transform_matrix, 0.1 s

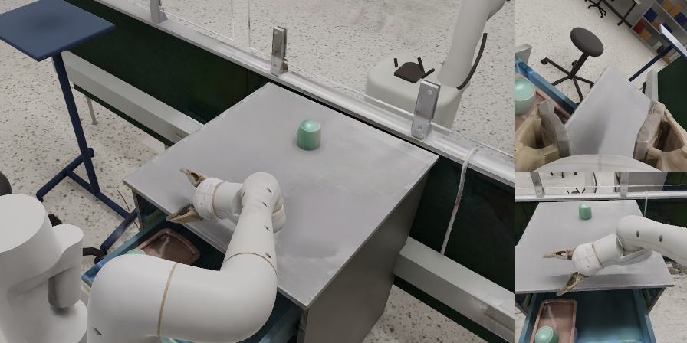R 415 139 57, -14 91 -39, 75 35 56, 109. Camera -105 -574 914, 56 49 -67, 66 -75 0
matrix: -0.648 0.748 -0.142 0.415 0.210 0.355 0.911 0.139 0.732 0.560 -0.387 0.057; gripper: 0.109

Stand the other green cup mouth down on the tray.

matrix: -0.780 0.618 -0.098 0.480 0.248 0.449 0.858 0.127 0.574 0.645 -0.504 0.077; gripper: 0.114
